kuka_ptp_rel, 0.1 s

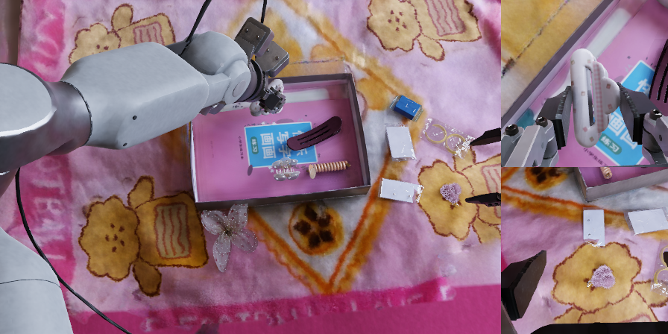R joints 5 26 -67 76 41 2 -53, 472 -250 132, 11 61 -79, 99 -17 0, 99. L joints -20 -67 93 -66 -101 26 -3, 632 69 78, 33 -27 -91, -63 -78 0, 37. Camera 94 94 1064, 38 1 -93, 2 -100 0

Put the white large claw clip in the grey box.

R: GRIP(100.0)
L: PTP_REL {A1 1.02, A2 -0.65, A3 -0.03, A4 1.22, A5 -0.03, A6 -0.18, A7 0.25}
L: GRIP(0.0)
